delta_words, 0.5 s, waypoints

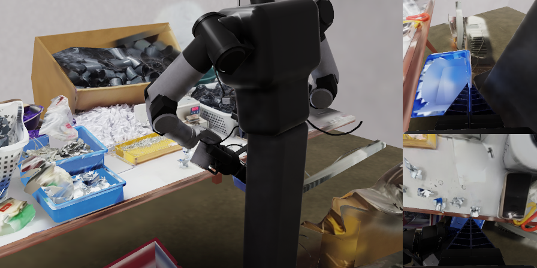R 153 739 1763, -17 98 11, 68 4 73, 0. L 205 865 1628, 70 59 39, 45 6 -89, 4. Camera 816, 0 38 92, 100 0 0

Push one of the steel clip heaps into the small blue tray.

R left 9 down 2 away 6 tipnear 1 ccw 1 tipright 4 L right 3 away 3 tipaway 0 close 4
